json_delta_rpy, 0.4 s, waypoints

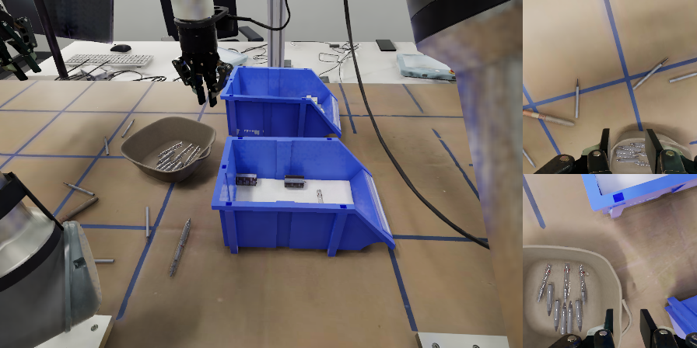R 538 141 187, 0 0 -100, -36 -93 0, 27. L 530 522 254, 0 -23 -97, 97 -26 6, 34. Camera -68 -18 508, 74 5 -67, 5 -100 -2

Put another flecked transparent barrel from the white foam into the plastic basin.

{"right": {"position": {"x": -82.3, "y": -111.6, "z": 75.1}, "rotation": {"roll": 0.0, "pitch": 0.0, "yaw": 5.0}}, "left": {"rotation": {"roll": -0.1, "pitch": 0.0, "yaw": 0.0}}}
